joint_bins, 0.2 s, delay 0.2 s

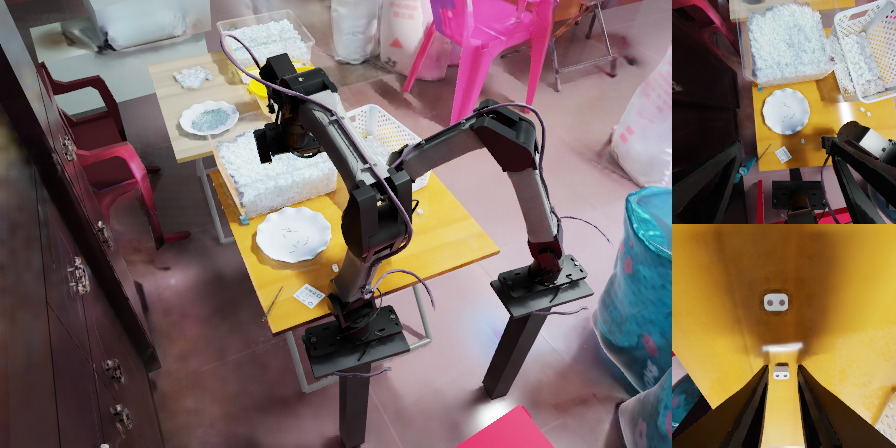R joints 53 117 74 -47 0 -41, 217 59 21, 0 0 -100, 100 7 0, 28. L joints 13 74 91 -79 5 12, 274 275 319, 47 1 -88, -1 -100 -1, 90. Camera -559 448 991, 66 -21 -72, -31 -95 -1

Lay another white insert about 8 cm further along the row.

119 114 114 139 121 145 82 128 128 128 128 128 128 255
